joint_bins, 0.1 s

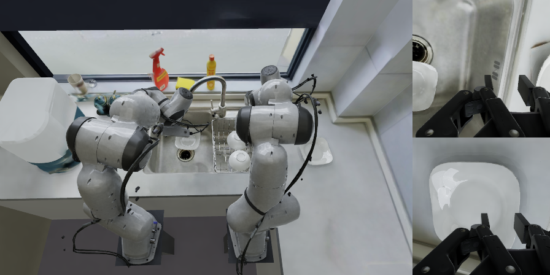R joints 11 24 -25 -120 -16 146 -2, 577 -447 321, 1 -34 -94, -3 94 -34, 39. L joints -28 11 8 -135 27 129 -49, 443 169 316, -8 43 -90, -13 89 43, 40. Camera -147 -45 1421, 46 -1 -89, -2 -100 1

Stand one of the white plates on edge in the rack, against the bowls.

135 132 125 129 120 127 139 113 130 130 131 129 132 128 128 115
